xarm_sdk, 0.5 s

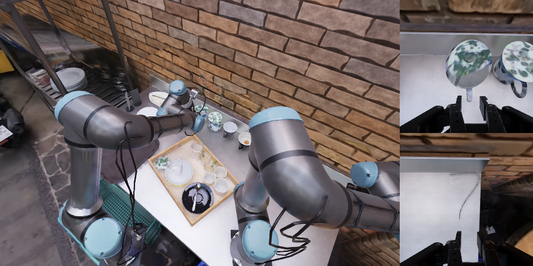R 156 -678 152, 0 0 -100, -59 -81 0, 30. L 668 -6 91, 27 -20 -94, -59 -81 0, 34. Camera -129 -56 958, 62 1 -79, 2 -100 1
right.set_servo_cartesian([155.6, -678.3, 151.6, 180.0, 0.1, -36.4])
right.set_gripper_position(289)
left.set_servo_cartesian([668.3, -5.6, 91.3, 179.9, -19.7, -36.0])
left.set_gripper_position(329)

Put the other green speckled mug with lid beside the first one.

right.set_gripper_position(292)
left.set_servo_cartesian([640.2, 15.9, 165.4, 179.9, -19.7, -36.1])
left.set_gripper_position(328)
